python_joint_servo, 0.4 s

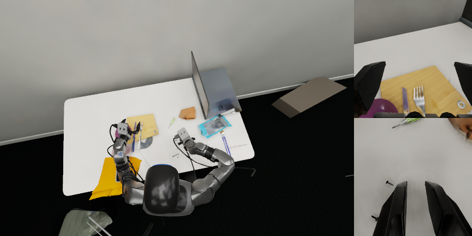R joints -57 -54 65 -15 87 30 -33, 296 -70 50, 54 32 -78, 54 -84 3, 20. L joints -26 31 24 -25 -18 64 -22, 362 215 167, 92 -23 -32, -23 -97 3, 82. Camera 67 -46 1056, 33 1 -94, -1 -100 -1
right.servo_j([-0.990, -0.940, 1.138, -0.266, 1.524, 0.528, -0.582])
right.gripper.move(0.020)
left.servo_j([-0.452, 0.534, 0.424, -0.438, -0.320, 1.109, -0.384])
left.gripper.move(0.082)

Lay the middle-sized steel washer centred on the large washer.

right.servo_j([-0.729, -1.247, 1.035, -0.443, 1.671, 0.322, -0.711])
